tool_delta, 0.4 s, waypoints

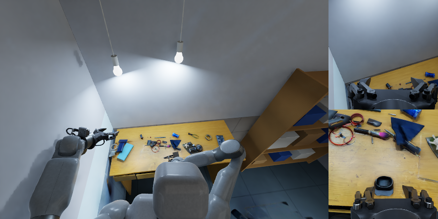R 97 1156 518, -3 88 47, 98 -7 19, 61. L -315 694 503, 24 59 77, 96 -3 -27, 89. Camera 1212, 1 71 70, 100 -1 0

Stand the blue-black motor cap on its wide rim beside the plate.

R575594511492487456491
